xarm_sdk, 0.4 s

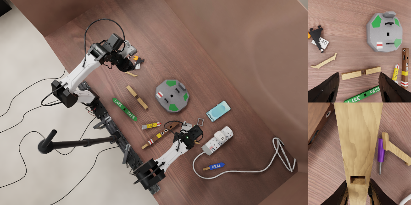R 300 -240 68, 5 -1 -100, 63 -78 4, 22. L 295 244 232, 41 -37 -84, 1 -91 41, 50. Camera 181 -132 1406, 8 12 -99, 81 -58 0
right.set_servo_cartesian([300.4, -239.6, 67.6, 177.7, -2.1, 39.2])
right.set_gripper_position(192)
left.set_servo_cartesian([295.2, 244.0, 232.5, 153.9, -21.4, 10.9])
left.set_gripper_position(440)

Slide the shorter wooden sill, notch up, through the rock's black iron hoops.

right.set_servo_cartesian([342.8, -181.0, 89.5, 180.0, -21.8, 44.1])
right.set_gripper_position(93)
left.set_servo_cartesian([306.9, 191.5, 262.7, 135.9, -8.4, 22.8])
left.set_gripper_position(436)
